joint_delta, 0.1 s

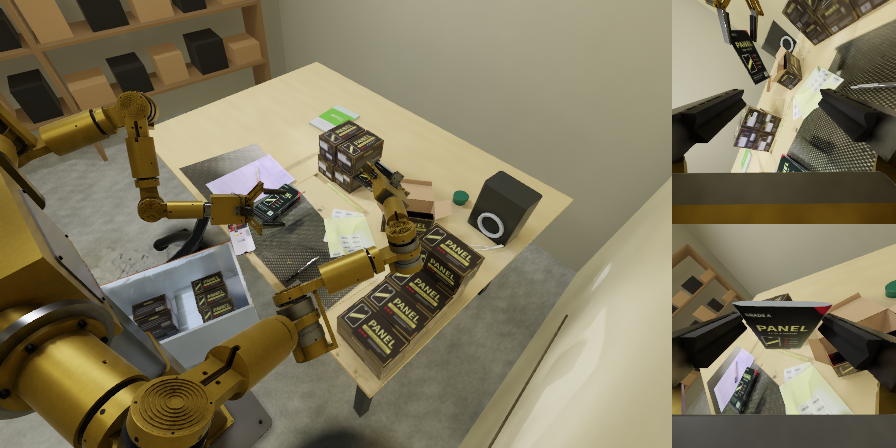R joints -42 90 135 -62 31 74 -37, 799 -161 278, 66 66 -37, 41 -72 -55, 87. L joints -9 93 57 -110 -9 83 -88, 535 -6 192, 86 -41 -30, -46 -36 -82, 90. Camera 133 -643 983, 45 47 -76, 72 -69 0

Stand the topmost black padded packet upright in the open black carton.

R512522535492459466395489 L500500500500500500500501
